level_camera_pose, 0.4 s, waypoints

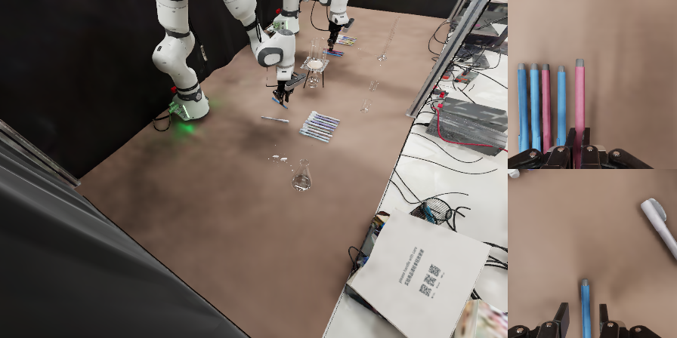R 99 802 1030, 0 100 0, -81 0 -58, 32. L 439 791 1510, 0 100 -2, -53 -2 -85, 9. Camera 840, -7 81 59, 100 8 0
R525701507500600500419500442032 L610698627500600498447498415009

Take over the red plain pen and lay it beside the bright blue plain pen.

L610699629500600500447500415000
